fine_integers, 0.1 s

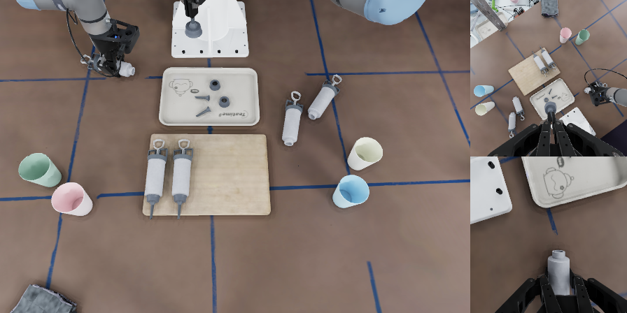R 175 -294 17, 1 0 -100, 95 -31 1, 44. L 367 -26 399, 0 1 -100, -59 -81 -1, 6. Camera 861 11 809, -41 6 -91, 6 100 4
17526,-29358,1722,25367,18496,102,4421,36661,-2580,39899,-29818,9656,-18,577

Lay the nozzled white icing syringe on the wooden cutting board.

17636,-29325,4343,25365,18501,171,342,36611,-2624,39912,-29813,9661,-19,39
